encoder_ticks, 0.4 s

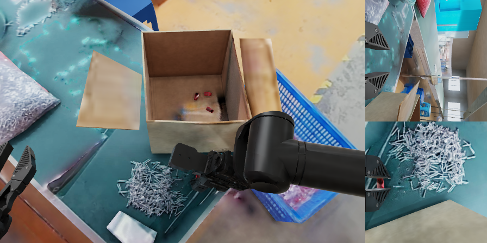R joints -81 -42 95 -116 -79 62 -6, 393 -54 24, 15 27 -95, 96 -27 7, 18. L joints 50 22 37 -149 42 18 -8, 385 327 238, 98 -16 -15, -16 -99 2, 40. Camera 164 -3 863, 43 -1 -90, 1 -100 2
1129,1570,3127,731,1148,2759,1977,18,2617,2300,2470,357,2525,2249,1957,40

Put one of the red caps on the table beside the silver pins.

1145,1571,3113,733,1160,2768,1983,5,2617,2300,2470,357,2525,2249,1957,40
